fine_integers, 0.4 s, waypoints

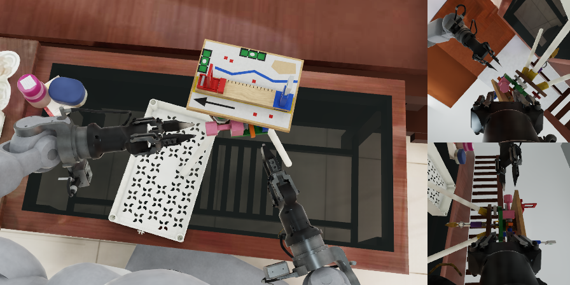R 395 14 279, 69 73 0, 0 -1 100, 23. L 359 164 311, 53 -85 0, 62 39 -68, 43. Camera 120 -5 1193, 26 12 -96, 43 -90 0
39528,1356,27853,7130,17734,17824,2301,35863,16447,31074,2263,17276,-13481,4325

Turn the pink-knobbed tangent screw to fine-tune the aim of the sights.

38125,95,28065,7113,17713,17886,2420,34480,18368,30726,2213,17372,-13448,4350
